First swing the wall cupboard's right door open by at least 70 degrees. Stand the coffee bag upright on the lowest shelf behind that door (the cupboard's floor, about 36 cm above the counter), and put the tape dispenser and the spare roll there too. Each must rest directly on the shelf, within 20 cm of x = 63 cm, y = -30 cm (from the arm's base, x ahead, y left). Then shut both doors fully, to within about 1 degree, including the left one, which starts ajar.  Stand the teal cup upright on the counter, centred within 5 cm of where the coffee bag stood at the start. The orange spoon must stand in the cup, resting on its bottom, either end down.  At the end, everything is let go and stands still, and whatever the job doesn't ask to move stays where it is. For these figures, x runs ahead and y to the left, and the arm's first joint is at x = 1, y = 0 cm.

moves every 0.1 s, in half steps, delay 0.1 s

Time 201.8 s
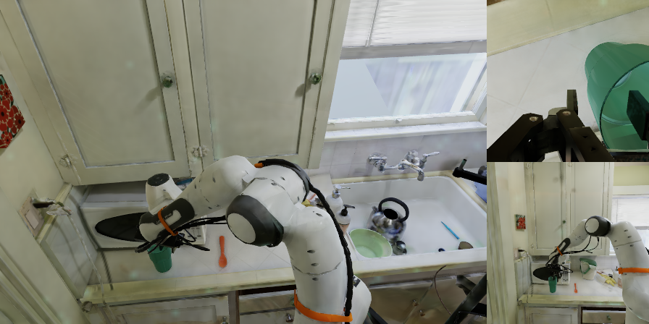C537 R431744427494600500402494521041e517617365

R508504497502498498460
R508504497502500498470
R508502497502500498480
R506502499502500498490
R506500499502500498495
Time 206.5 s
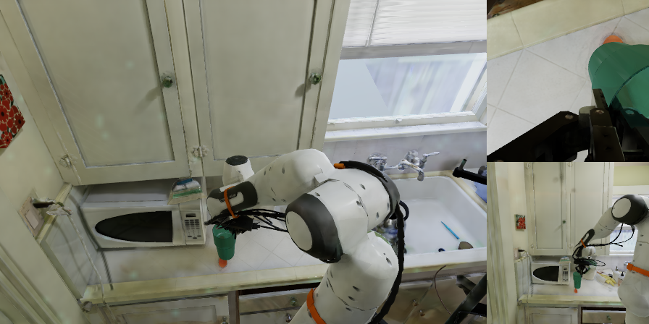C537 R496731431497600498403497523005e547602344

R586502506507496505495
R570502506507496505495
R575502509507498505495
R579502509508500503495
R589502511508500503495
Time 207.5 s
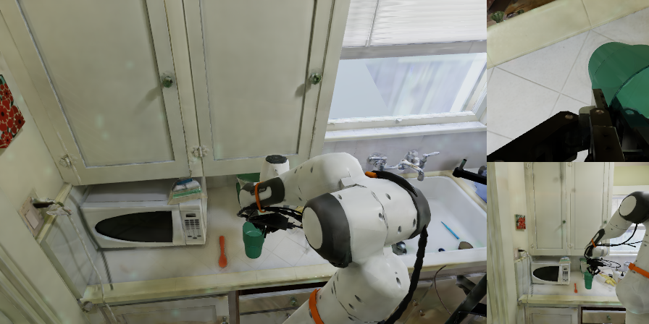C537 R524731433494600497404495527005e555602339

R583502514510494499495
R585502514508492497495
R595502517508492497495
R579502515508492497495
R581502514508494497495
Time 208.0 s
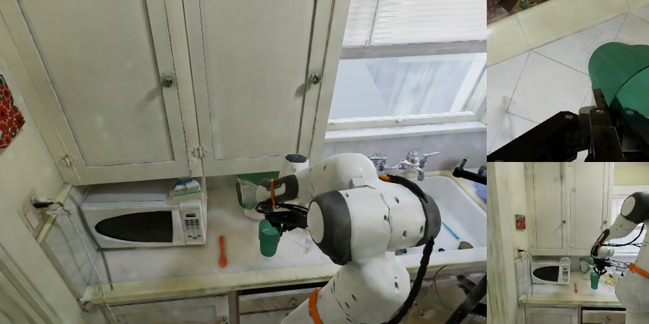C537 R539732435493600498404494527005e557602338

R585502514508494497495
R597502516508494497495
R581500516508494497495
R584500518506492497495
R588500523507492495495
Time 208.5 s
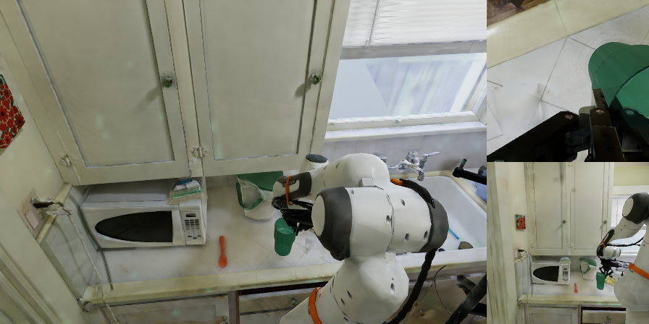C537 R553732436492600499404493528005e559602338

R598500524507492495495
R584502522505494495495
R588506523505494493495
R592508523503494492495
R602508524503492492495
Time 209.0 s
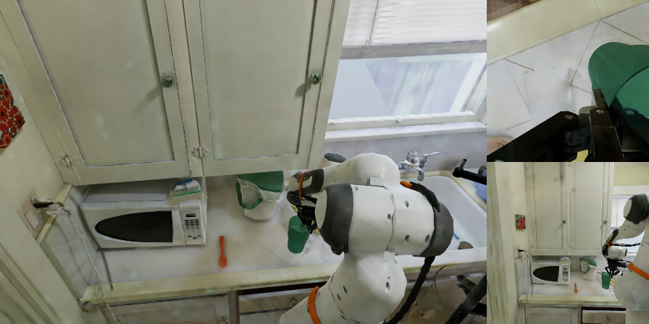C537 R567731438491600501404492528005e561602338

R588508523503494492495
R590510523501494494495
R592510523501494494495
R602512524500494496495
R578510521500494496495
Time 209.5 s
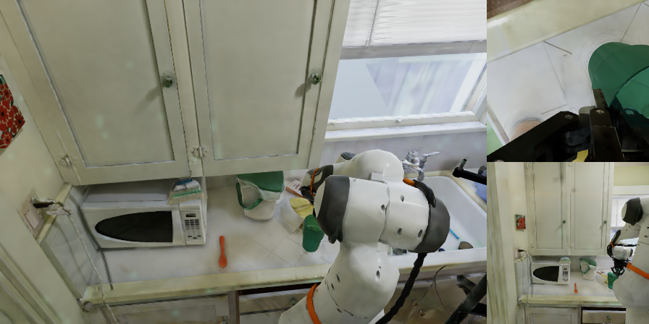C537 R582732440493600501404493527005e561602342

R578514519
R574514519
R570514518
R562524517
R546532516
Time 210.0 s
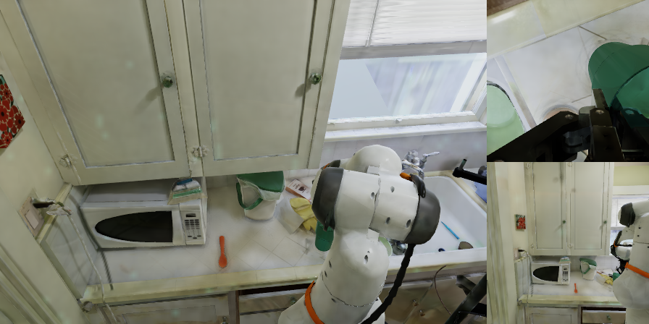C537 R595734441494600502404493526005e561603349

R535534514
R525536513
R522532515
R520530515504496497495
R520528516505498495495
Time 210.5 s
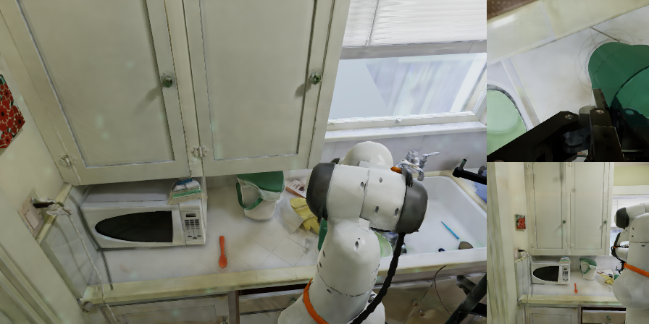C537 R598738441492600499404493526005e559605355

R520524516505498495495
R520520516505496495495
R518518516507496495495
R518516518507496495495
R518516516507496495495
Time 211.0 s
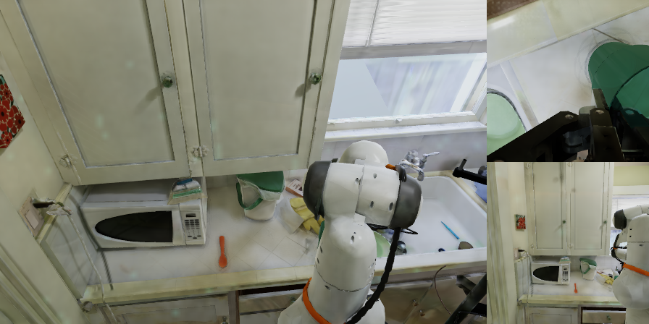C537 R598741441492600499404493527005e558606358

R516514516507496495495
R516512516505496495495
R516510516505496495495
R516508516507496495495
R516506516507496495495
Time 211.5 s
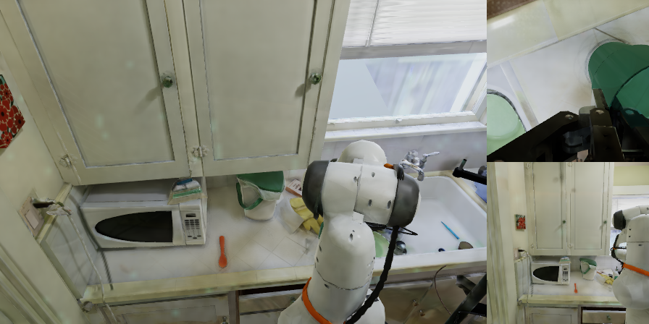C537 R598742441492600499404493527005e558606359

R514506516507496495495
R513508512505496495495
R509506507
R506504503
hold
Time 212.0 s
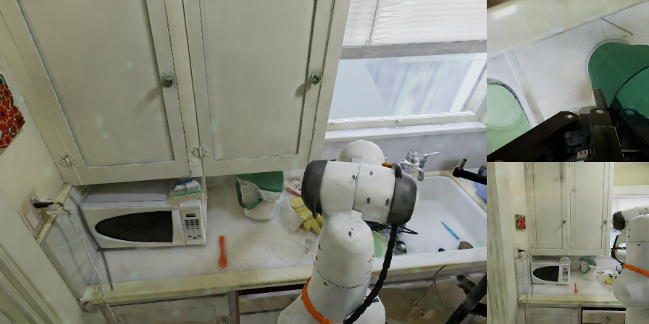C537 R600743443494600501403494525005e558606360

hold
hold
hold
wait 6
R498498500500500500535
R498498500500500500535
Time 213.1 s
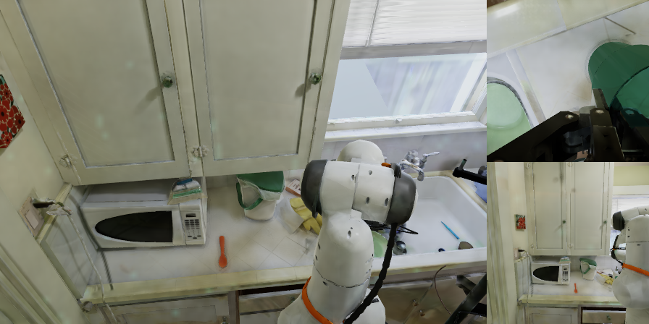C537 R600744443495600501403495525006e558606361

R498498500500500500533
R498498500500500502523
R498498498500500502513
R498500498
hold
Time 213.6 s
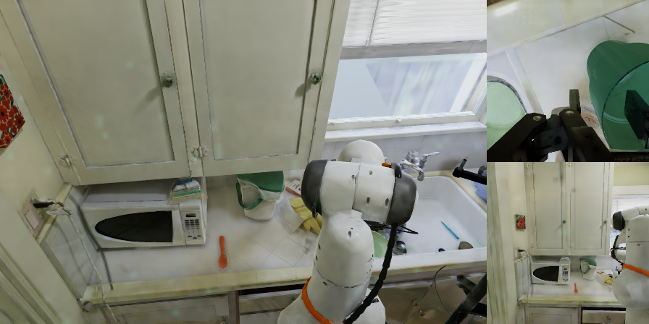C537 R600743444495600502403495525041e558606361

hold
hold
hold
hold
hold
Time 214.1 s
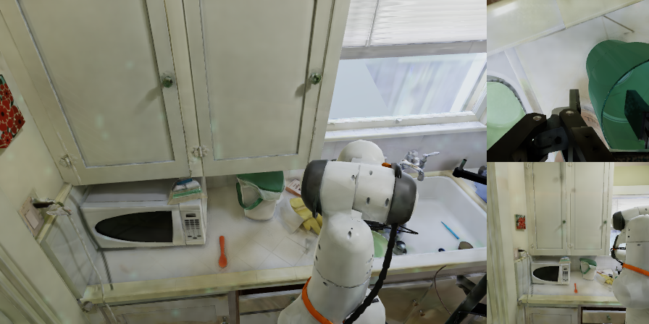C537 R600743444494600502403494525041e558606360

hold
R498478498
R498456498
R482428498500500496500
R468406496503498492500
R440420493507498489500
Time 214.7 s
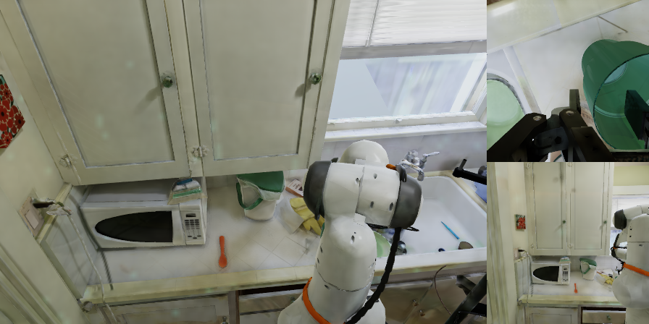C537 R599738444494600502403494523041e559605356

R413442490512496487500
R395470484512496485500
R417488486510498487500
R421500491512498487520
R422506493512498487520
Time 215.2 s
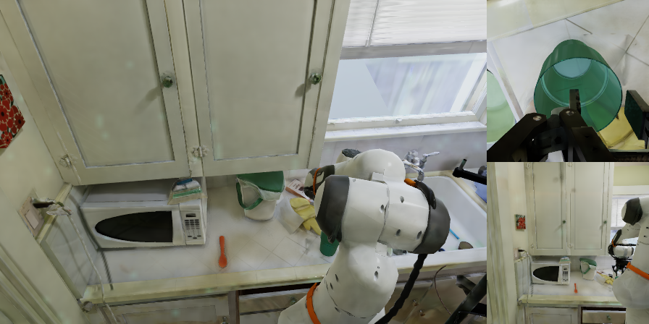C537 R586729443500600505402499520042e561602341

R412510494514496486517
R428510495511498489507
R424514495511498491500
R422516495511498493500
R412520494511498493500
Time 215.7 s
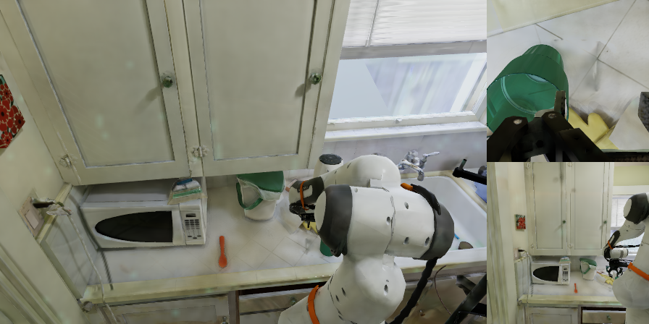C537 R572730441505599509402504518061e560602337

R428518493509498493500
R426522493509500495500
R422524493509500495500
R412530494509500495500
R428524495508498497500
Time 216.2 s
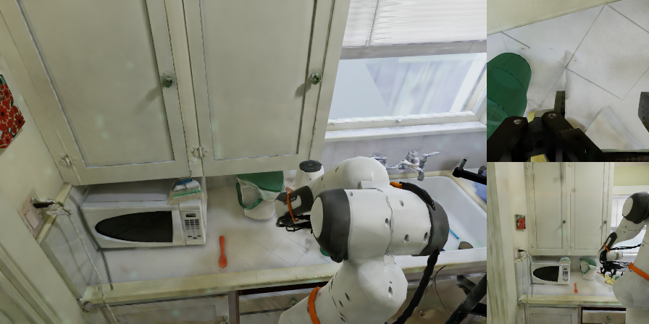C537 R558734440508599512402506517061e558602336

R426528495508498497500
R424532497510498497500
R414538496511498495500
R428534495508498497500
R424536495508496497500
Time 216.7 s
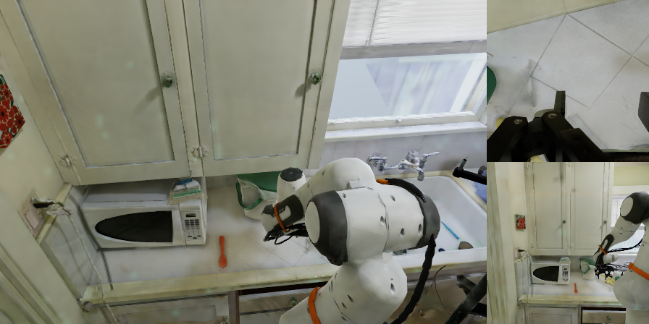C537 R543738437509598515401507516061e555602338

R420538497510496497500
R410540495513494495500
R424536495510496497500
R420536493510494499500
R414538492510494501500
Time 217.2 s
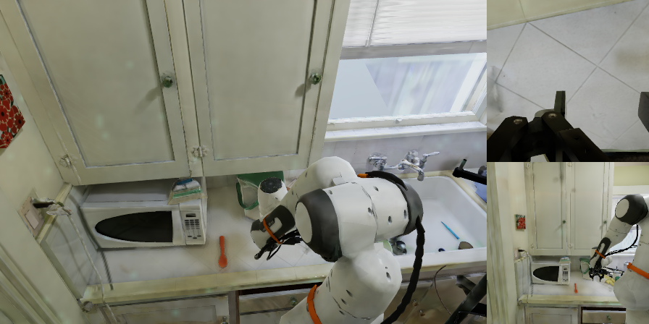C537 R531742436511597520401508514061e551602342

R404540491512492501500
R421534491508494503500
R416536492508492503500
R410536493507490505500
R398540494509488505500
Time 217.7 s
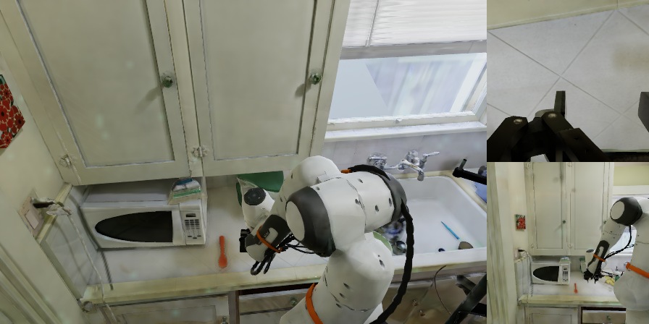C537 R519747434511596524401509510061e548603346

R414536494507490507500
R410538493505490507500
R406540493505488509500
R393542489507486509500
R411536489505488509500
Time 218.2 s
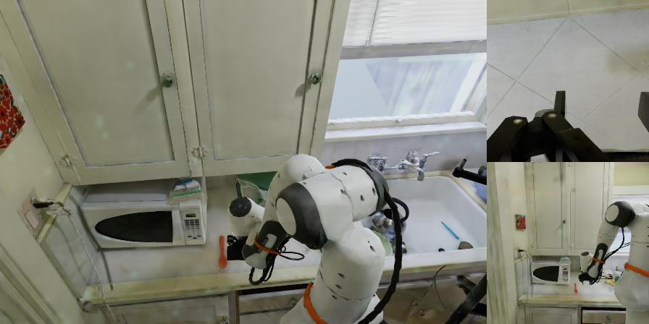C537 R506751433508595530400507504061e543604352

R413538488503490508500
R419536488503490510500
R419534488503490510500
R425534485501490508500
R433532486501490508500
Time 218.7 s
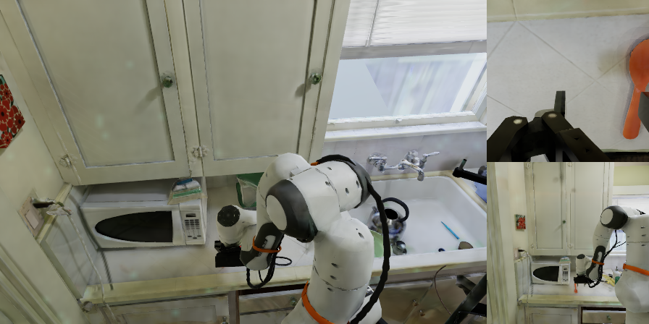C537 R493755432504594533400504498061e539607359

R447526486499492508500
R453524486499494508500
R459522487499494508500
R457520485499494508500
R458520483499494506500
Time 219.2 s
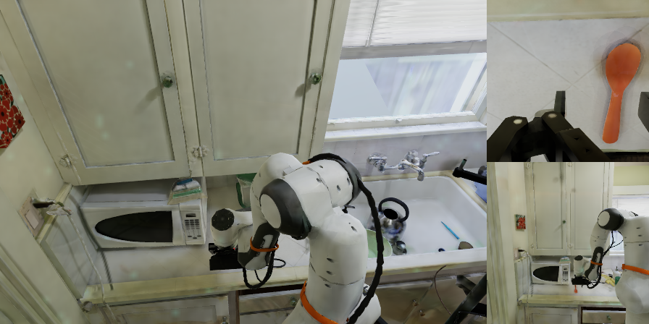C537 R488757431502594534400503496061e536608362

R458522483499494506500
R458522483499494506500
R464520484499494506500
R470518484499496506500
R476518485497496506500
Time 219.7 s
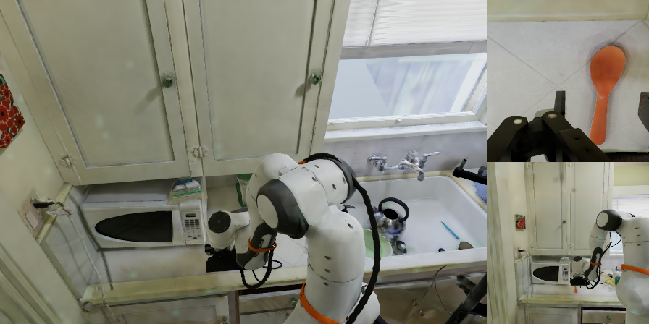C537 R484758431500594535400503494061e535609363

R480516485497496506500
R480516485497496506500
R480514485497496506500
R483514488
R489510493
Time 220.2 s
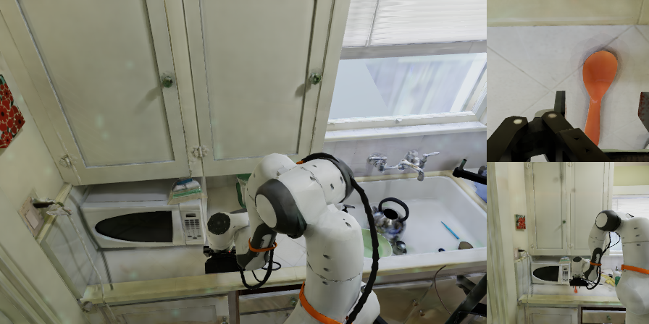C537 R483759430499594534400501493061e534610364

R494506497
hold
hold
hold
hold
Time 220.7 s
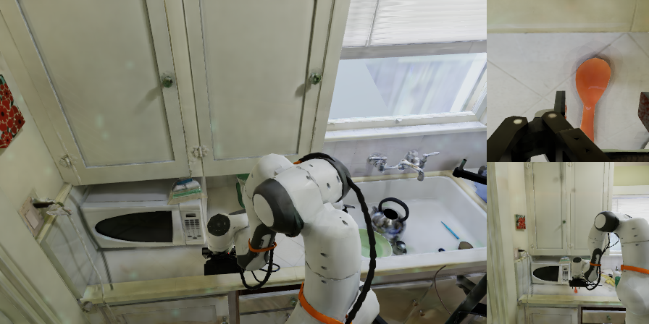C537 R482760429497594534400500493061e533611365

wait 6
R502512502
R503526508
R503540512
R498550516
R494550513
R492548513
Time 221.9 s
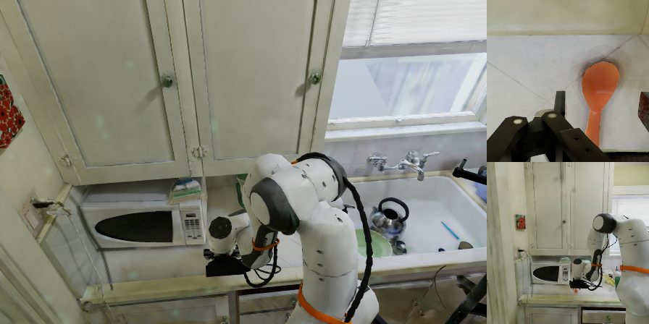C537 R483765430498594535400500493061e531613368

R491538511
R491528509
R493520507
R493516505
R496514503
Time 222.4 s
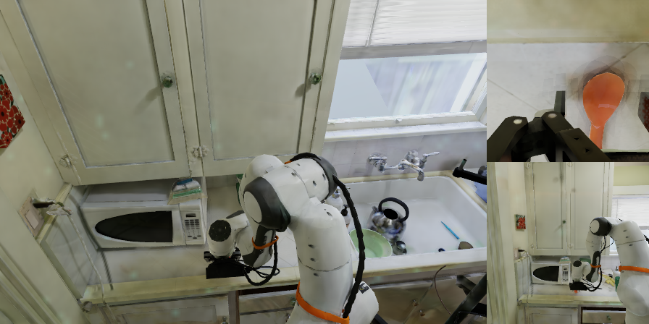C537 R483769431498594534400500493061e528616372

R496514502
R496514502
R496514502
R496512502498498500460
R496510502498498500460
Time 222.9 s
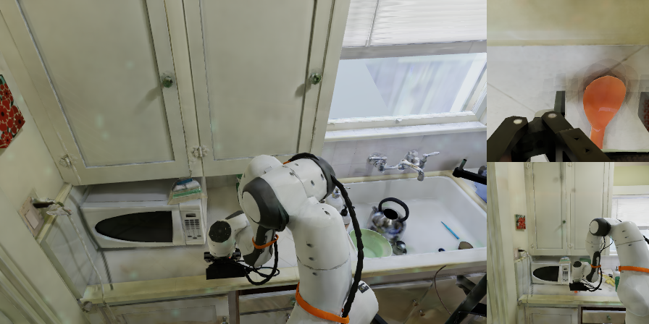C537 R482770432498594534400500493057e528616373

R496510502498498500460
R496508502500498500460
R496508502500498500464
R498508502500500500468
R498506500498500500468
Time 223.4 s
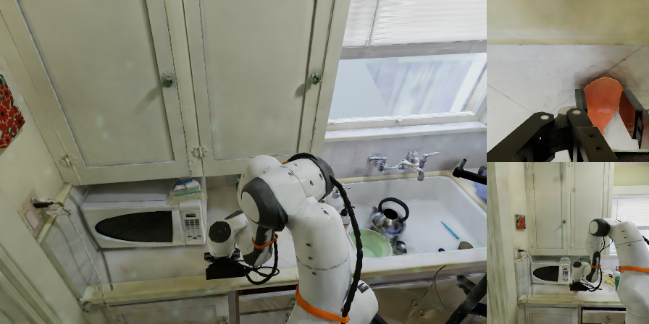C537 R482770432498594535400500492032e527617373

R500506498498502500468
R500494498
R500484496
R500462496
R502440496
R505426493
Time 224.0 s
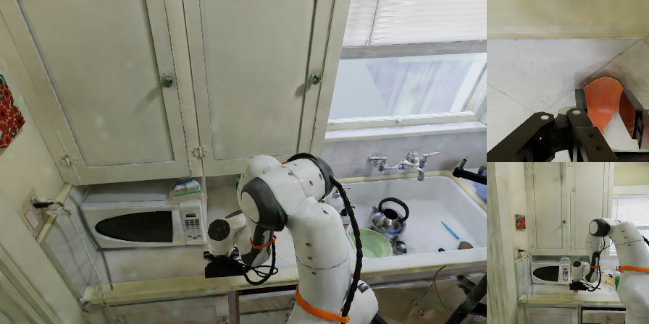C537 R481769433498594533400500493032e528616372

R511416489
R520430488
R526450487
R528468485
R528480487501500494490
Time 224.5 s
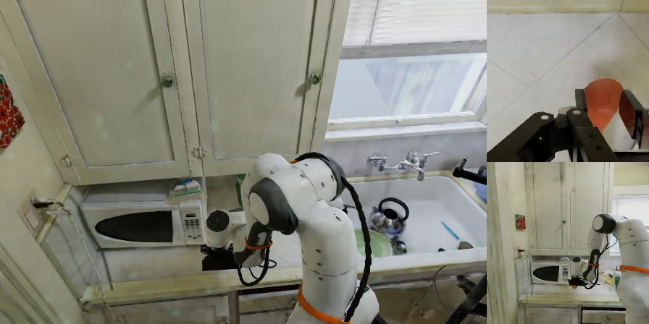C537 R479761433495594534400498492032e531612368

R523482489
R521482492
R519482494
R515484496
R508490497
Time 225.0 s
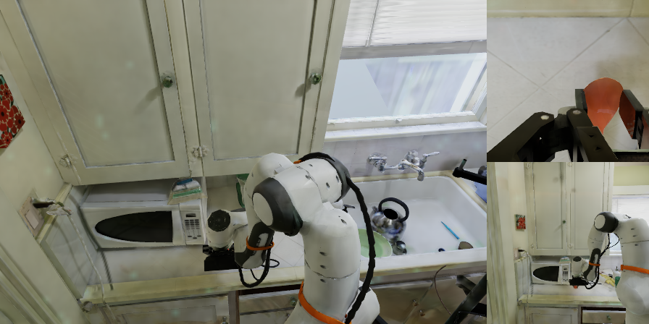C537 R481759432497594534400500492032e533611365

R504496498
hold
R498504502
R496506503
R496504503
R496504503
R496504503
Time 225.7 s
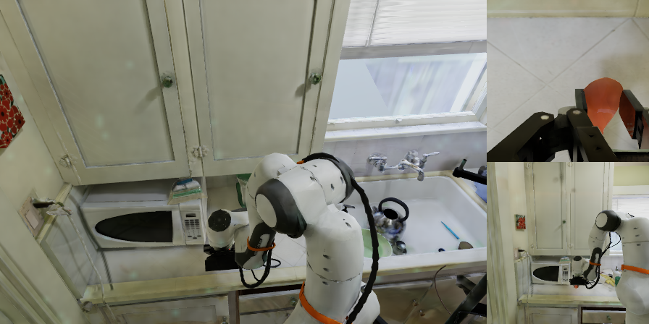C537 R482758432498594534400500492032e534610364

R496506502
R496504502
R496504502
R496504503
R496504503
R496502503
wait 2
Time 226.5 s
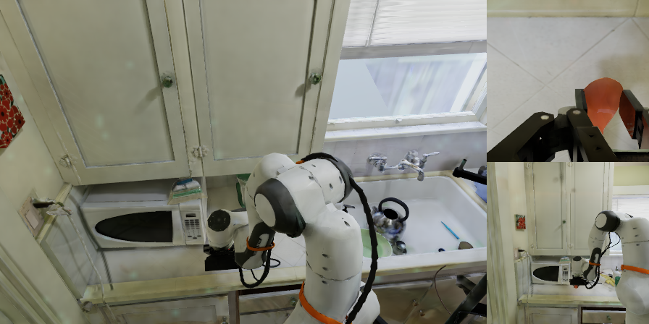C537 R482758432498594534400500492032e534610364

hold
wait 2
R512482497499496492490
R527464497498492486490
R551452496497484471490
R573440493497478461490
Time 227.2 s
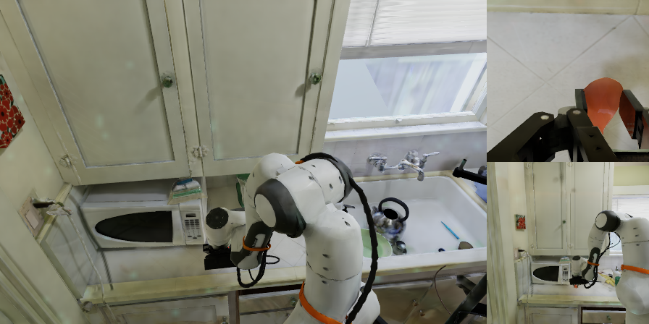C537 R482757433500595532401504489032e534610363

R594434489493476457490
R604430488489474456490
R612426489485472458490
R618424492481472459490
R622420492476472461490
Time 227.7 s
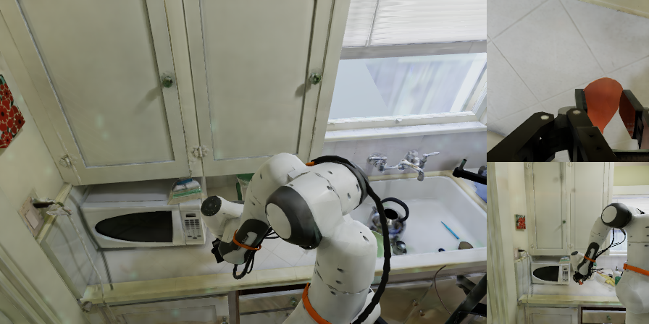C537 R499747434523594527410531470032e539605353

R624418495472474462490
R623416499470474464490
R622414504470474468490
R620412508467472470490
R620412508465472472490
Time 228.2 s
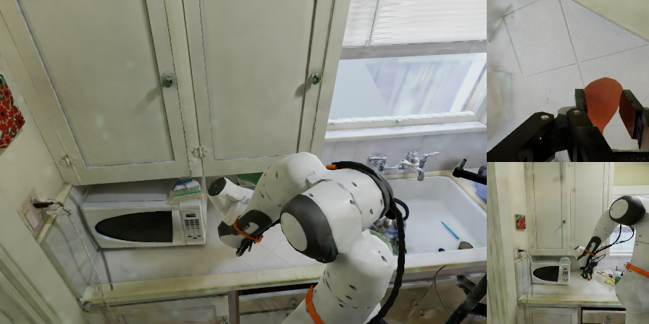C537 R521733434541590515426543448032e545603344

R620412508465474472490
R618412508465474474490
R618414510465474474490
R619414512465472474490
R623414517465470472490
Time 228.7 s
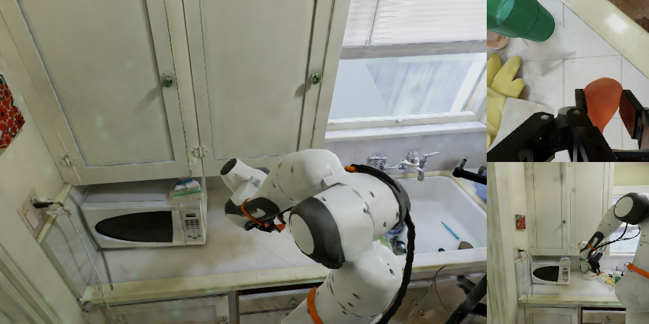C537 R540720435554584504443540428032e549602341

R626416521465470472490
R620424522469472472490
R612432521471476472490
R592444519477480477490
R590450519477480477490
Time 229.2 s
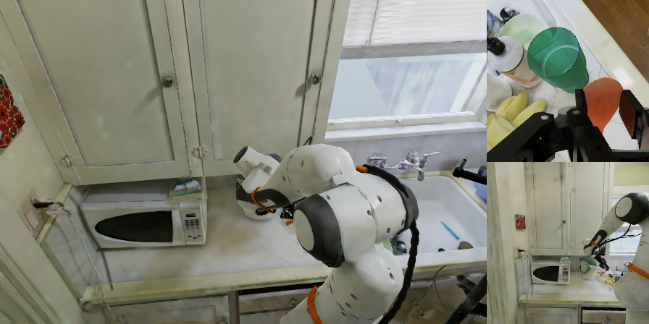C537 R560708437566575496462529412032e550602340

R594452523475480475490
R586458522479482477490
R589466527477484477490
R591470529475484475490
R585474528477484477490
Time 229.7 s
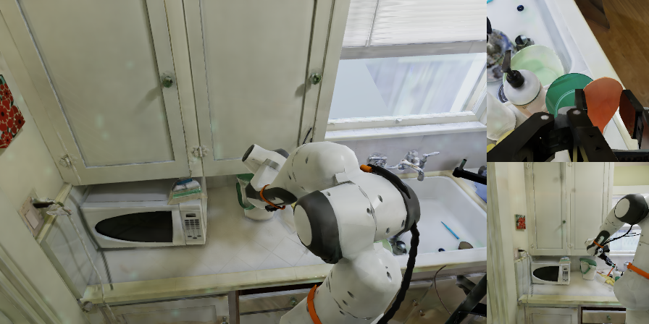C537 R576701440577564494478517404032e551602342

R577480527478486479490
R567482526482488482490
R560484523486490482490
R552484522488492484490
R544486519491494487490
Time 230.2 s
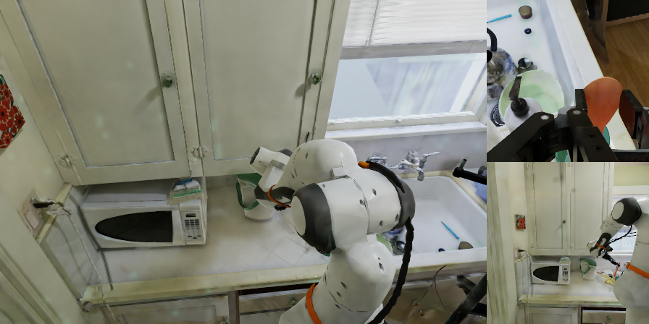C537 R585700443582557493486507401032e550602346

R534486516493496489490
R532488516495496489490
R531490514497496490490
R533494514497496490490
R535496514495496489490
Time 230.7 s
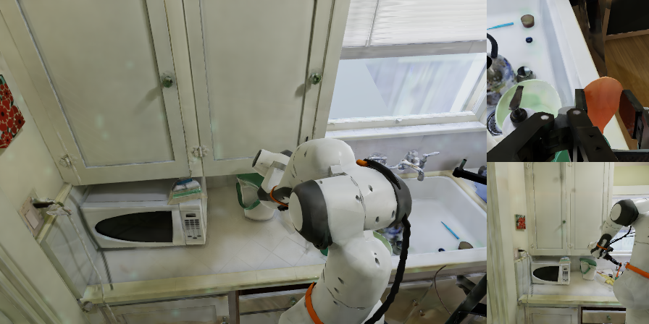C537 R589700444585553492489503401032e550603348

R531496514497496492490
R527494513499496494490
R521492513501498494490
R519490512
R517490512
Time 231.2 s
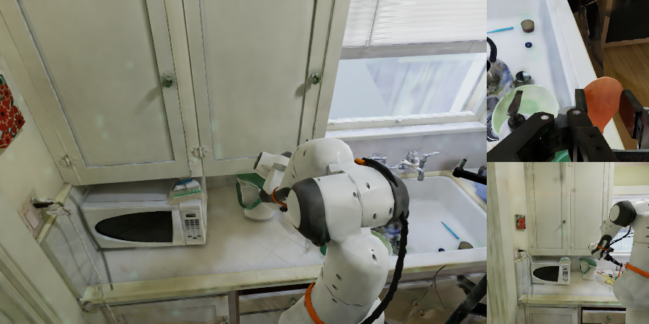C537 R591701444586551492491500400032e550603350

R517490512
R513492510
R509496507
R503498504
hold
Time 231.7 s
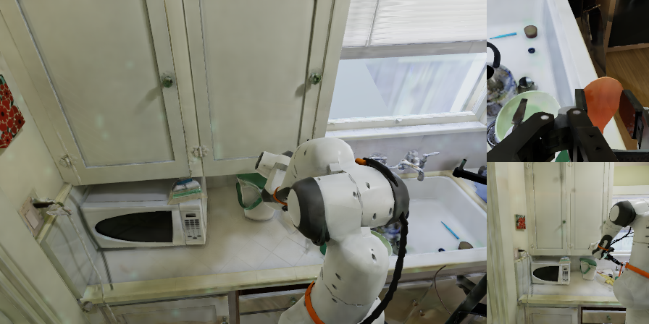C537 R593700445587549493491501400032e550603350

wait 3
R498518500
R498536500
R498564500
R498584500
R500598500
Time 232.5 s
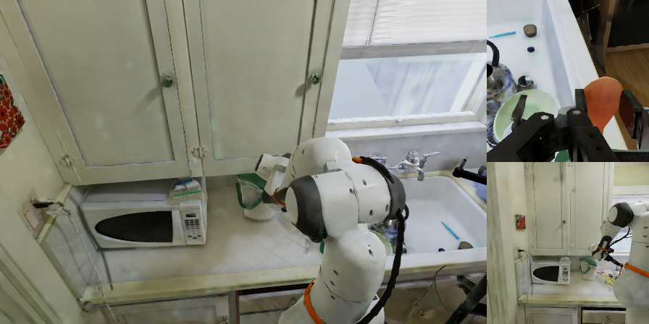C537 R593704446587548492491500400032e549604353

R502604498
R502602498
R502594498
R500572498
R500560498
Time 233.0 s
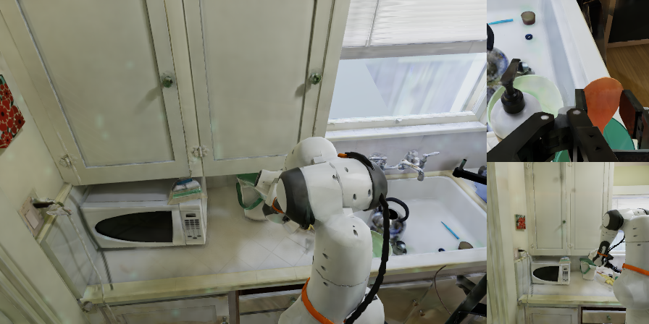C537 R593721446587548492491500400032e546608363

R500550500
R500544500
R500538500
R500534502
R500530502
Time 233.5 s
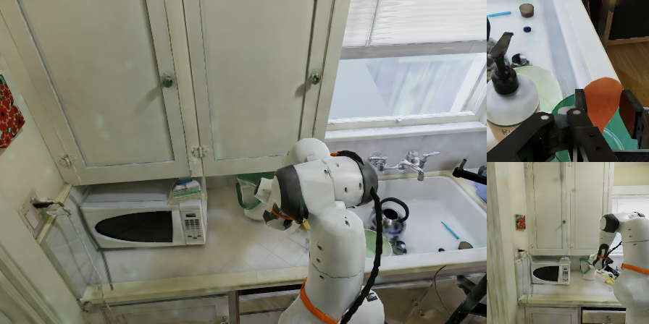C537 R593729445588548492491500400032e544610369

R502526502
R502524504
R502522504
R500522504
R500518502
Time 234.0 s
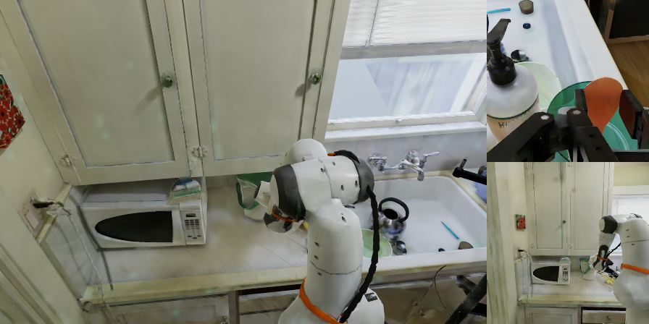C537 R593733445588548492491500400032e544612372

R500512502
R500508502
R500506502
R500506502
R500506502
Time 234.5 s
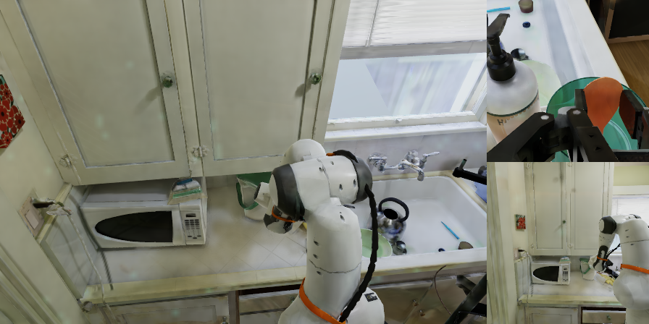C537 R593734445588548492491500400032e544612372

R500504500
hold
hold
hold
hold
